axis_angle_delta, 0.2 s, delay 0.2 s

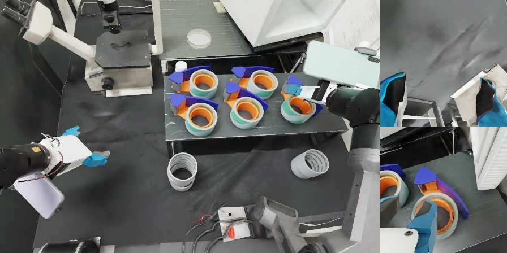R 299 -409 243, 64 -30 -71, -44 -90 -2, 42. L 275 205 137, 48 -14 -87, 71 64 29, 81. Camera -3 5 714, 45 -14 -88, -18 -98 7

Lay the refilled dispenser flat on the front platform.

right position: 0.1 0.0 0.5; rotation: -0.40 -0.89 0.22 0.7; gripper: 4.3
left position: 0.0 0.0 0.0; gripper: 8.2
